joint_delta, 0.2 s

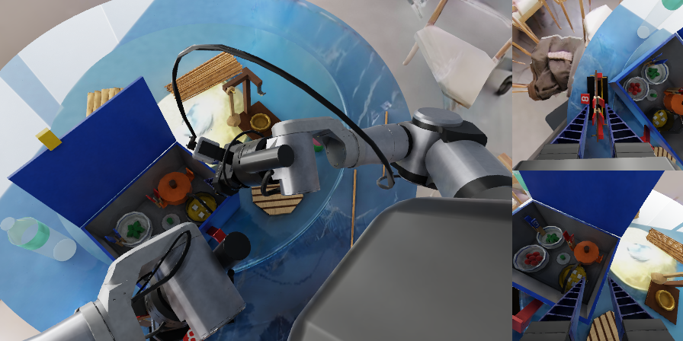R joints -36 -52 34 -121 -31 69 -60, 474 -148 148, 68 25 -69, 45 -88 12, 44. L joints -105 46 -90 -121 83 90 -66, 323 120 172, 26 33 -91, 81 -58 2, 33. Camera 161 37 825, 31 -34 -89, -74 -67 0

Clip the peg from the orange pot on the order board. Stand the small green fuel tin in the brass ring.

R671483468382717492636513 L480485503562523493589501
